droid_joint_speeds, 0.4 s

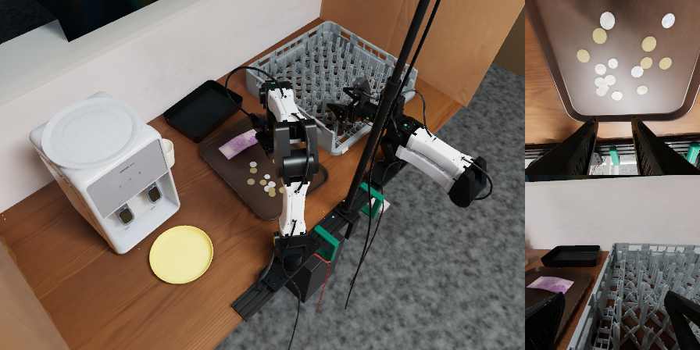R joints -1 1 1 -5 -8 1, 242 -233 188, 99 11 -8, 11 -99 -2, 93. L joints -38 100 82 -74 0 -27, 252 62 146, 0 1 -100, -17 -99 -1, 32. Camera -302 672 1134, 42 -42 -80, -70 -71 1

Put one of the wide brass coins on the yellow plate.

[0.00, 0.00, 0.00, 0.00, 0.00, 0.00, 0.00, -0.08, 0.33, 0.41, -0.02, -0.01, 0.57, 0.66]
